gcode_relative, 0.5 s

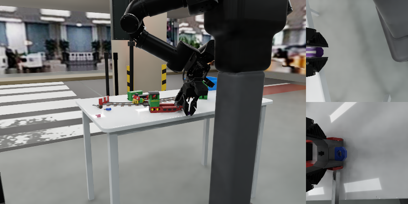R 292 114 48, 16 49 -86, -95 30 0, 48. L 150 151 28, 27 -10 -96, 31 95 -1, 17. Camera -729 828 344, 86 -46 -23, -47 -88 0

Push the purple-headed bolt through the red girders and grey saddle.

T1 G91 G1 X0.0 Y0.0 Z0.0 A0.0 B-0.1 C-0.1 S2.7
T2 G91 G1 X-2.2 Y-0.2 Z0.2 A-1.5 B-3.7 C-0.1 S0.0
